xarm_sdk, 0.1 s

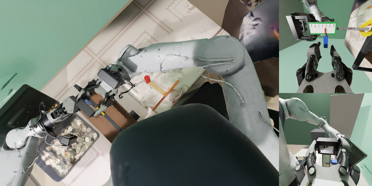R 292 164 432, -51 81 27, 85 53 1, 65. L 335 208 341, 22 -97 13, 3 -12 -99, 29. Camera 190 20 1054, 15 -5 -99, -32 -95 0
right.set_servo_cartesian([291.7, 163.9, 432.3, 2.7, -74.5, -60.6])
right.set_gripper_position(461)
left.set_servo_cartesian([335.0, 207.6, 340.5, -82.8, 0.3, -167.4])
left.set_gripper_position(207)

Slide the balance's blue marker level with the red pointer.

right.set_servo_cartesian([292.0, 163.7, 432.4, 2.7, -74.5, -60.5])
right.set_gripper_position(176)
left.set_servo_cartesian([333.9, 213.5, 339.5, -82.9, 0.2, -167.3])
left.set_gripper_position(212)
